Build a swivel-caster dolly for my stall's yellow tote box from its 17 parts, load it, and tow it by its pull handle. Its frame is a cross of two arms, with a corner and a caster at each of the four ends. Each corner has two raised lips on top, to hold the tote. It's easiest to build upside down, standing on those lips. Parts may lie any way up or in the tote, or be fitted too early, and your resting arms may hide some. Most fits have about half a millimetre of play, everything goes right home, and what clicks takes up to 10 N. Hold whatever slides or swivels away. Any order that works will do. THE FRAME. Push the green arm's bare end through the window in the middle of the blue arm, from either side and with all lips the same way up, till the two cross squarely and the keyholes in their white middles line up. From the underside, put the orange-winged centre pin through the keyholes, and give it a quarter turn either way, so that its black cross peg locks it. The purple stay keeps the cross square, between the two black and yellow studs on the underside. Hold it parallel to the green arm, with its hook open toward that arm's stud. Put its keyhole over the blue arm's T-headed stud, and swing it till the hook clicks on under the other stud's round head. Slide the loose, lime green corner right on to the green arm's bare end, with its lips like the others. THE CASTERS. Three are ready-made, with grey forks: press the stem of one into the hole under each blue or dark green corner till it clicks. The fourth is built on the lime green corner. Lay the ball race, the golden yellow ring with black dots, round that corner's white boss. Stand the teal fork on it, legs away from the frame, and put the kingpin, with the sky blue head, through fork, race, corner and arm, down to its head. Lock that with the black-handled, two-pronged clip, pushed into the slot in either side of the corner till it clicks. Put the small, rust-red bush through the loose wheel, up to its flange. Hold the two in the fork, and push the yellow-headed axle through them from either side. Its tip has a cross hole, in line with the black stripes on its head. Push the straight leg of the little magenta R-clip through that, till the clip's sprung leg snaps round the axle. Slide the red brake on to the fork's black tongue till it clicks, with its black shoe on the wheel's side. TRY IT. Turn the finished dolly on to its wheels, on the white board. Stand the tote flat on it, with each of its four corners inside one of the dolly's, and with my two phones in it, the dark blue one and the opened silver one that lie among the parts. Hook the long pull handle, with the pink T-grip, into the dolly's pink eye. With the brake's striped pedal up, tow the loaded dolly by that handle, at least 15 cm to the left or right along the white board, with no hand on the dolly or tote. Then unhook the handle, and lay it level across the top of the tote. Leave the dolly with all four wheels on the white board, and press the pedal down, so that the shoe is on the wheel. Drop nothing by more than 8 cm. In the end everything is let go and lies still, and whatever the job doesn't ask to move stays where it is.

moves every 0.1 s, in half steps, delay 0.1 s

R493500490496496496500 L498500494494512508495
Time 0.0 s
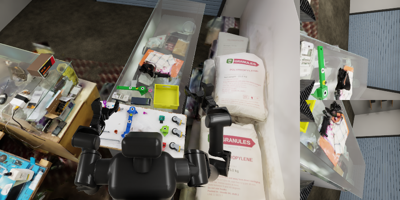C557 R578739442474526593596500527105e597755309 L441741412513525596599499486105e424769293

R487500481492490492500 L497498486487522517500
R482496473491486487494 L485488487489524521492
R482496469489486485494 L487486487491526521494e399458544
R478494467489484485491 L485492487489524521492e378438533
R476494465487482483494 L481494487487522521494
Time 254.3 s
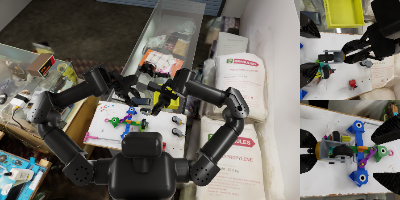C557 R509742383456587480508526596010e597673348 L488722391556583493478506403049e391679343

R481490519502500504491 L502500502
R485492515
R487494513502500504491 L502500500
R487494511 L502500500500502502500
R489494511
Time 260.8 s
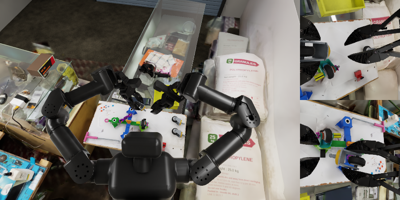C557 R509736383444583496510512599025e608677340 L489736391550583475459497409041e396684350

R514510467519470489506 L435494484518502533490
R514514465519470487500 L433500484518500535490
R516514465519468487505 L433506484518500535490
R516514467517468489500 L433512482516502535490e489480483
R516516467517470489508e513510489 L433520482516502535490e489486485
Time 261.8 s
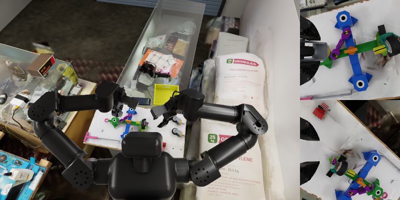C557 R517743366466594498450484585042e614677333 L453744384490599505461500408041e392670341

R514526465511466487505 L457528485511502523490
R516526465509466487500 L461526488509500519490
R516528467509468487500 L480514493503500510490
R516530467509466488500 L494504496
R516532465507466488500e504518500
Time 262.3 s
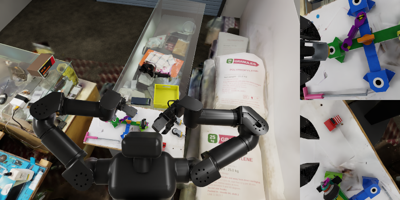C557 R521749358478598499424484563047e615678332 L446749382477597510460501408041e393668341

R516532465507466486500
R514532463505464486500
R514534463503466486500
R514534467503468488500
R512530471503472490500
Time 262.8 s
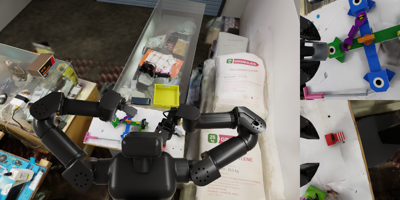C557 R525757350490600500407491536047e615681333 L446749382477597510460501408041e393668341

R512524475500478492500
R507514484500488496500
R505512488500490496500
R505512488500488494500
R505514486498488494500
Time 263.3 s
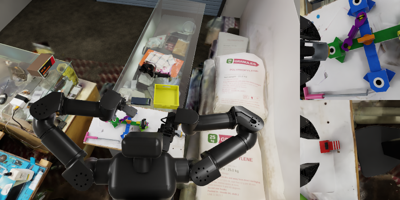C557 R526760346495600500403495524047e614681334 L446749382477597510460501408041e393668341

R505514488500490496500
R505512488500490496500
R505512486500488496500
R504510492500490496500
R504506494
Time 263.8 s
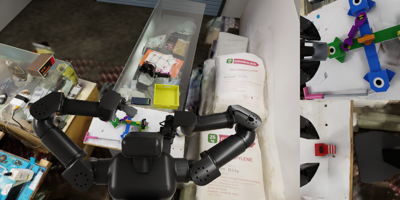C557 R527763344498600500401498514047e613681336 L446749382477597510460501408041e393668341

hold
hold
hold
L502502502500498500490
L502504502500496500490
L502506502500494500490
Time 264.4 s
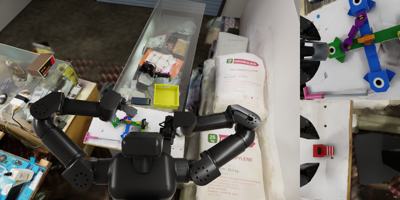C557 R527763343499600500401499513047e612681336 L446749382477597510461500408041e393668341

L502506500500492500490
L502508500
L504508502
L502510502
L502512500
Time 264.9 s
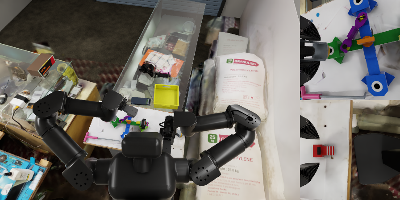C557 R527763343499600500401499513047e612681336 L446751382476597510464500407041e394669343

L500512500
L500514500
L500516500
L500518498
L500518498
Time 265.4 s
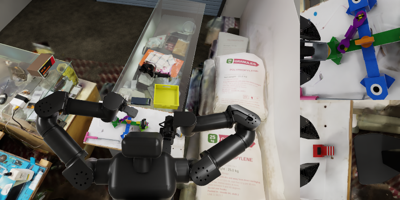C557 R527763343499600500401499513047e612681336 L446754382477597510464501407041e395670344

L500518500
L500514500
L500512500
L500516500
L500514498
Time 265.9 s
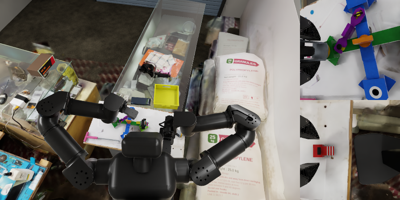C557 R528763343499600500401499513047e612681336 L447758382477597510464501407041e395672345

L500508498
L500500500
hold
hold
hold
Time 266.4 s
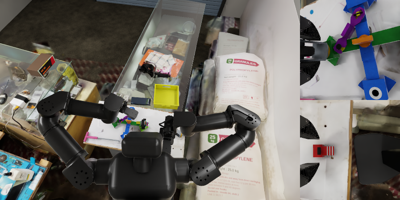C557 R528763343499600500401499513047e612681336 L447758382477597510464501407041e395672345

L500502500500500500514
L500502500500500500509
L500500500500500500507
hold
hold
hold
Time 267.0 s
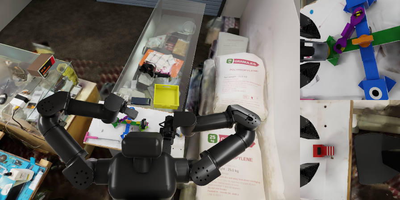C557 R528763343499600500401499513047e612682337 L447758382477597510464501407048e395672345

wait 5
R500522500 L504488498
R500540500502498500500 L506478498
R500534494 L506480500
R500522494 L506478500
R498516498 L506474498
R500514498 L508472500
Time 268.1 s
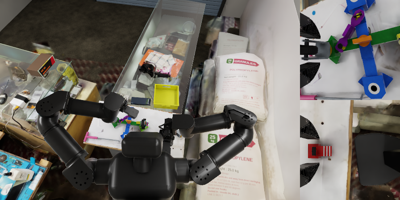C557 R528770344499600501401499512047e612684338 L447754381476597509464500407048e396670344

R500512498 L506476500
R500510500 L506482500
R498506500 L504486500
R498504500 L504486500
R498504500 L504484500
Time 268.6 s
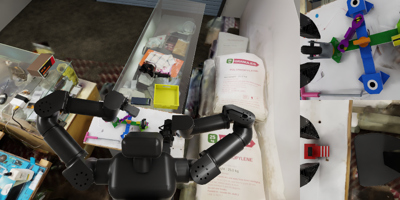C557 R528772343499600501401499512047e611685339 L449749381476597509464500407048e396667344

R500506500 L506484500
Re504510496 L504488500
R498500500500500502460 L502494502
R498498502500500502460
R498498502500500502463
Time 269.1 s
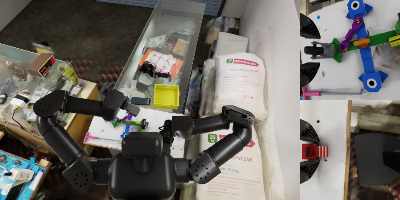C557 R528773343499600500401499511034e612686339 L449747381476597510464501407048e397666343

R498498502500502500470
R500498502500502500470
R500500500500500500470
hold
hold
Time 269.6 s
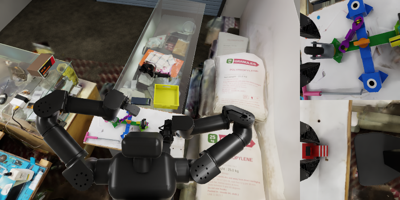C557 R527773343499600500401499512030e612686339 L449746381476597510464501407048e395668343

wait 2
R500496500 L510498499499496486500
R500490500 L520498497496494470500
R498480502 L524500495494492464493
R498472502 L524500495494492464493
R477472513502496500490 L524500495494494466495
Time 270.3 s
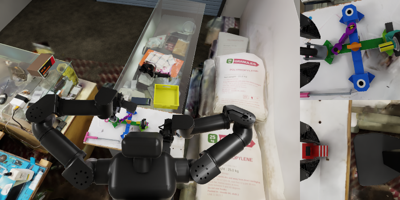C557 R527770343499600500401499513030e610685340 L454746380500600506469505405044e387675338

R459474522502494500490 L522500497492492465500
R444480531504494500490 L522502497492492465495
R436484534504494502490 L522504497492492467500
R457490521 L512506497495496480500
R457492521502496500490 L512506499495496480500
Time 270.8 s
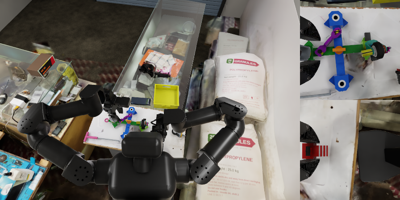C557 R516765349499600502400499508030e600681349 L460746380526596501477507403039e379685331

R442490525500494500490 L520508497492494471500
R457492519 L510508499493494480500
R463492518502496500490 L510510497493496482500
R459492518500494500490 L516510497493496478500
R461492518e465510522 L510510499493494480500
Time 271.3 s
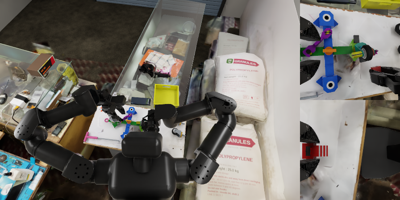C557 R504763354499600502400499503030e590679355 L464748379546589497481506402039e375690326

R469494516e473510516 L510510497493496480500
R471496512502498500490 L512510497493496482500
R477496509 L508512498493496484500
R484496507500496500490 L508508498495498486500
R488498505 L504508498496498492500
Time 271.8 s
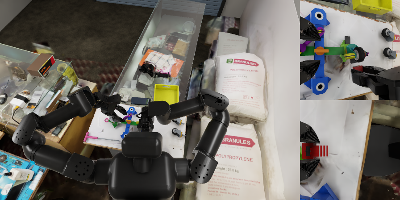C557 R499762357499600503400499502030e584680359 L467749378559580494485504401039e372694322

R490498503 L506510498497498490500
R492498502 L510510497495496486500
R492498504 L508514496493496484500
R492498502 L508514496493498484500
R494500500 L502512498494498492500
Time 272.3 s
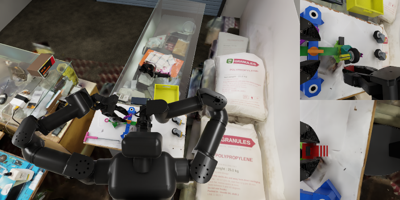C557 R496762359499600502400499501030e582680360 L470750378570571493487503401039e371697320

L500508498
L500504498
L500504498
L500504498
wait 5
L520520497
L540540494
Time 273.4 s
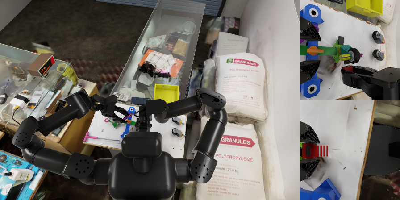C557 R496762358499600502400499501030e581680360 L471753379571570493488502401039e371698320

L529530488
L525526489
L528530496500502500500
L529532490
L516518495
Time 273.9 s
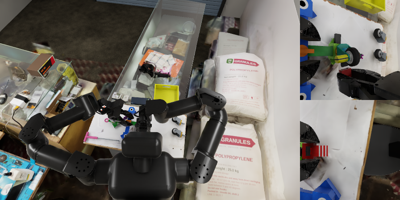C557 R496762358499600502400499501030e581680360 L479761377571570492487501401039e374701325

L512514497
L514516499
L514516497
L512512499
L510512501
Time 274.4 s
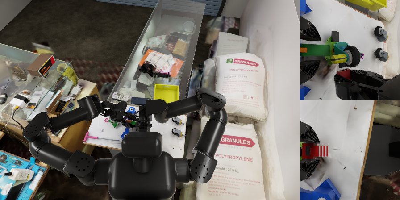C557 R496762358499600502400499501030e581680360 L483764376571570492487502401039e375702327

L508512500
L508510498
L508510498
L504508498500502500461
L500504500500502500461
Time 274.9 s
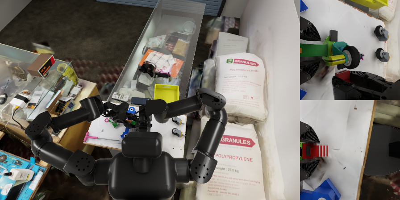C557 R496762358499600502400499501030e581680360 L485766376571570491486501401029e376703329

L500500502500500500471
L500500500500500502476
L500500500500500502476
L500500502500500500476
hold
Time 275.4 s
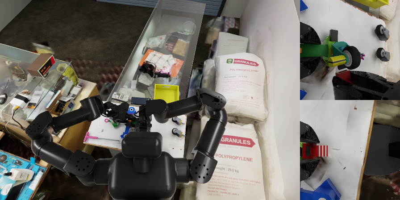C557 R496762358499600502400499501030e581680360 L485766376571570491486501401024e376703329

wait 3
R500498504
R500498506500498496490
R500498506
R500498506498498496490
R500498504
hold
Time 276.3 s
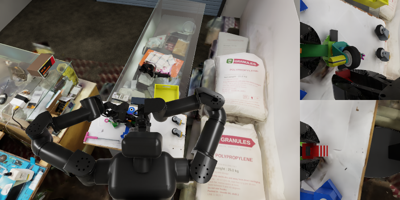C557 R496761360502600501400502500030e579680361 L485766376571570491486501401024e376703329

hold
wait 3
R502498502
hold
hold
R500500504
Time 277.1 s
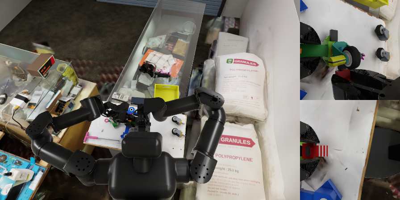C557 R496761360502600501400502499030e579680361 L485766376571570491486501401024e376703329

R500500506
R502500506
R502500508
R501500512
R501502516
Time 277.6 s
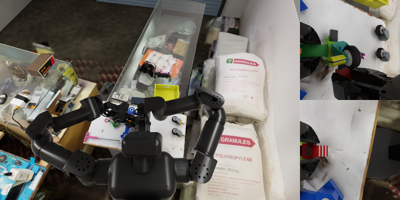C557 R496761361502600501400502499030e579680361 L485766376571570491486501401024e376703329

R501502512
R501502512
R501502514
R501502514
R501502516
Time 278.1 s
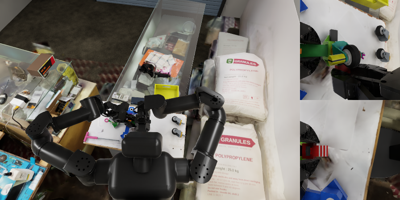C557 R496761364502600501400502499030e579680361 L485766376571570491487501401024e376703329

R501502518
R501502516
R499502510
R499502510 L502500496
R502502508 L502500496
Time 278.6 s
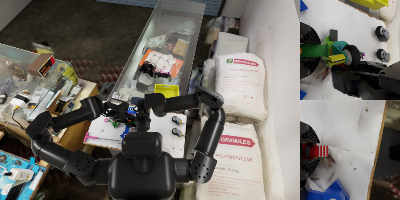C557 R496761365502600500400502499030e579680361 L485766377571570492487502401024e376703329

R502502508 L500500496
R502500508 L500500496
R502500508 L502500496
R500500508 L502500496
R500500508 L500500496
R502500508502502500514 L500500496500500500514
R502500508502502500509 L502500496500500500512
R500500508502502500507 L502500496500502500510
R500502496
L498500506
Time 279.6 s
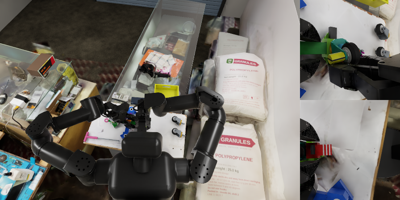C557 R496761367502600502400502500038e579680361 L485767375570570491486501401034e376703329

L500500506
hold
hold
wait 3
R500470500 L496496500
R498440498 L494494500
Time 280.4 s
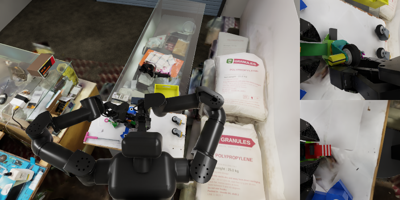C557 R496760366503600501400503500038e579679361 L485767376570570491486501401034e376703329

R496450504 L496496500
R496450506 L494490500
R500438502 L488484501
R496450506 L490486501
R516468505504514502500 L488482501
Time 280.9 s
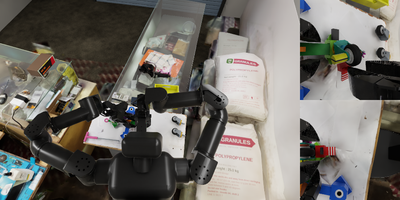C557 R495746366502600502400502500038e581674358 L482765376570571491486501401034e375702327

R538470498502528502500 L482476501
R546474495502536502500 L478472505
R548482495502536502500 L476470505
R548488495502536502496 L474468504
R548488495502538504500 L474468506
